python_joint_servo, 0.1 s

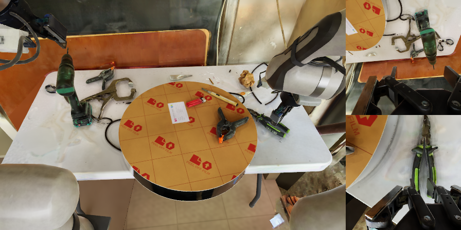R joints 2 6 -6 -147 9 153 122, 453 -333 58, 2 6 -100, 72 -69 -3, 30. L joints 5 -62 6 -158 1 127 8, 354 361 396, 50 0 -87, -2 100 -1, 88. Camera -116 -4 694, 66 7 -75, 10 -100 -1
right.servo_j([0.033, 0.100, -0.109, -2.559, 0.150, 2.663, 2.127])
right.gripper.move(0.030)
left.servo_j([0.082, -1.084, 0.107, -2.763, 0.016, 2.209, 0.132])
left.gripper.move(0.088)

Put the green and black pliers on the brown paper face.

right.servo_j([0.067, 0.103, -0.114, -2.562, 0.069, 2.663, 2.260])
